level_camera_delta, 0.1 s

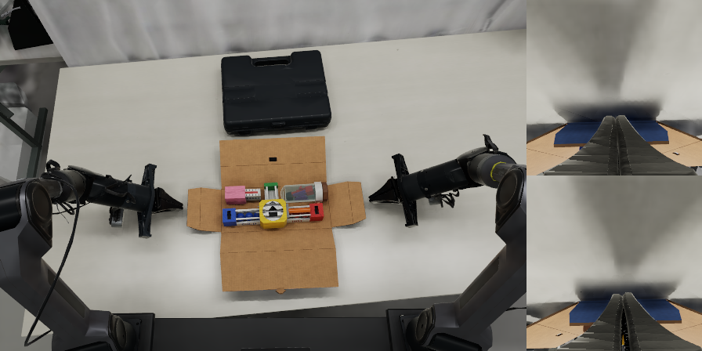R 245 833 297, -70 71 -3, 4 0 -100, 0. L -215 832 281, 71 71 3, -4 0 100, 0. Camera 868, -2 92 39, 100 2 0

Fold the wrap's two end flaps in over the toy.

R499503498499501500500 L500503496499500501500
